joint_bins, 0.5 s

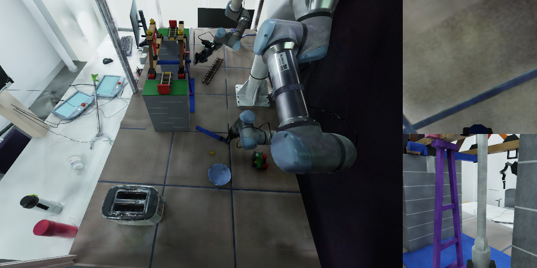R joints 25 -79 113 -190 -71 202, 486 -186 178, 65 74 -17, 75 -66 0, 20. L joints -11 -61 -114 -149 -85 -236, 231 491 44, 22 -13 -97, 46 89 -1, 20. Camera 384 1118 1019, 2 -57 -82, -100 -5 1

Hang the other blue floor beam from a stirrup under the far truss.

128 128 128 128 128 128 0 125 137 116 131 126 130 0
